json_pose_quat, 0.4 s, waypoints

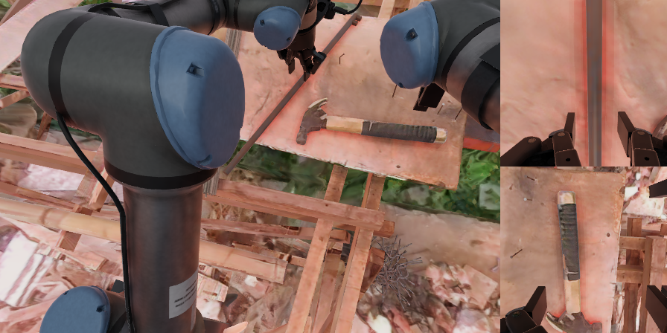R 525 -129 231, 0 0 -100, -100 1 0, 87. L 681 127 53, 1 0 -100, -38 -92 0, 41. Camera 72 2 772, 40 22 -89, 26 -96 -13
{"right": {"position": [0.525, -0.129, 0.231], "rotation": [0.001, -0.705, 0.710, -0.001], "gripper": 0.087}, "left": {"position": [0.681, 0.127, 0.053], "rotation": [0.001, 0.981, -0.195, 0.003], "gripper": 0.041}}

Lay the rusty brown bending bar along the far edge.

{"right": {"position": [0.525, -0.129, 0.230], "gripper": 0.088}, "left": {"position": [0.680, 0.126, 0.050], "rotation": [0.001, 0.981, -0.196, 0.002], "gripper": 0.042}}
